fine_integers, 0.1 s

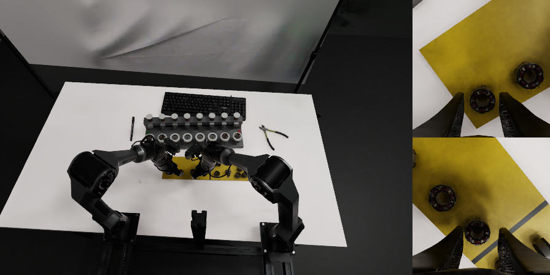R 257 -7 43, 11 12 -99, 75 -66 0, 34. L 249 153 40, 13 -7 -99, -51 -86 0, 33. Camera -131 -20 983, 50 1 -86, 6 -100 2
25654,-726,4283,-27905,-12719,-2314,3371,24946,15264,4038,29856,-8192,2228,3256

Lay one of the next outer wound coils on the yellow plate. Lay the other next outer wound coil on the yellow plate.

29260,-2886,7108,-28607,-11252,-2377,3280,27916,16396,7019,30153,-7003,2398,3206
